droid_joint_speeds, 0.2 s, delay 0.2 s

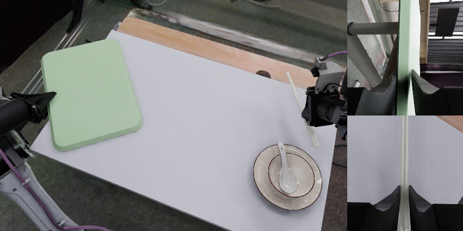R joints 7 130 105 -25 -16 -18, 556 -126 93, 58 35 -74, 51 -86 0, 11. L joints 64 147 78 49 62 -66, 366 606 27, 99 1 -15, 15 -11 98, 20. Camera 37 64 837, 44 18 -88, 37 -93 0

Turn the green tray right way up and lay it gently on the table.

[0.00, 0.00, 0.00, 0.00, 0.00, 0.00, 1.00, -0.17, -0.75, 0.08, -1.04, -0.15, 0.43, 1.00]
